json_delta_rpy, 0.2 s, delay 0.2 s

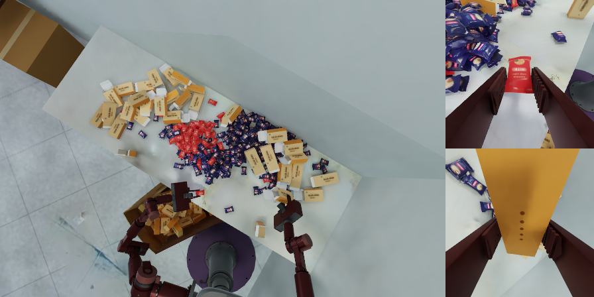R 542 -185 198, 61 0 -79, 75 -31 58, 40. L 417 298 68, 32 -72 -61, -91 -41 1, 29. Camera 585 188 1441, 10 3 -99, 29 -96 0

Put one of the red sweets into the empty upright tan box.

{"right": {"position": {"x": -17.7, "y": 19.3, "z": 9.1}, "rotation": {"roll": 3.5, "pitch": -1.5, "yaw": 2.5}, "grip": 0.42}, "left": {"grip": 0.27}}
